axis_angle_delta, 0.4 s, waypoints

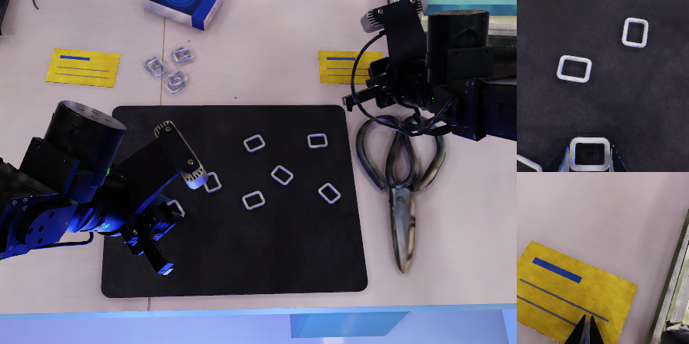R 507 -221 13, 67 28 -69, 38 -93 -1, 0. L 305 50 26, 29 -52 -80, -86 -51 1, 24. Camera 4 -7 703, 46 -7 -89, -4 -100 5

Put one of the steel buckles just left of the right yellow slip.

right position: -0.6 -0.1 -0.9; rotation: -0.24 0.94 -0.23 2.1
left position: 5.4 -3.4 1.9; rotation: -0.29 -0.43 0.85 1.8; gripper: 0.0
